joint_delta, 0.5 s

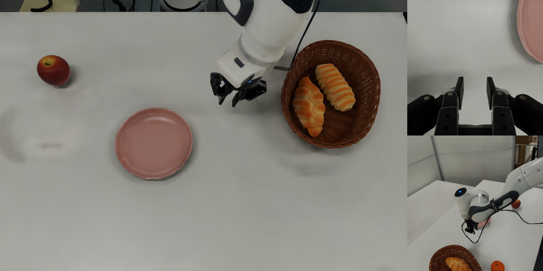R joints 16 19 5 -103 -15 116 27, 590 175 88, 0 -20 -98, 2 -98 20, 31. Camera 997 120 751, -42 0 -91, -6 100 3

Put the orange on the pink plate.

R522368533323556557546553
